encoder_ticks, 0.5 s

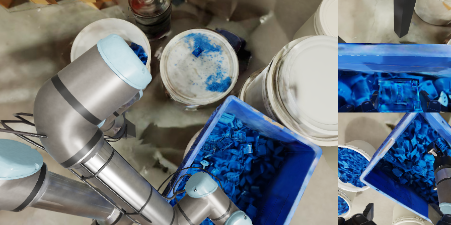R joints 46 -127 111 -95 -70 -42, 374 -277 930, 49 1 -87, -3 100 0, 87. L joints 37 -74 105 -104 -96 -18, 365 -85 605, -25 17 -95, 56 83 0, 67. Camera 283 71 1434, 2 19 -98, 100 -8 0
2571,597,3311,969,1257,1570,87,2466,1205,3241,866,958,1843,67

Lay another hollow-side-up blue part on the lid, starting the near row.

2571,597,3311,969,1257,1570,87,2608,1136,3161,1033,944,1780,27
